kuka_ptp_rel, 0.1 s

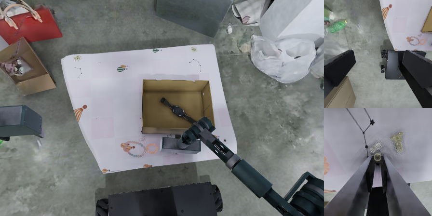R joints -71 104 61 -49 -2 72 43, 387 -54 12, 0 0 -100, -17 -99 0, 10. L joints -109 -87 103 -116 -8 133 -18, 426 419 345, 1 1 -100, 1 -100 -1, 80. Camera 266 119 919, 34 -14 -93, -11 -99 11

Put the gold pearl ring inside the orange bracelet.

R: PTP_REL {A1 0.01, A2 0.01, A3 0.01, A4 0.00, A5 0.00, A6 -0.07, A7 0.00}
R: GRIP(0.0)
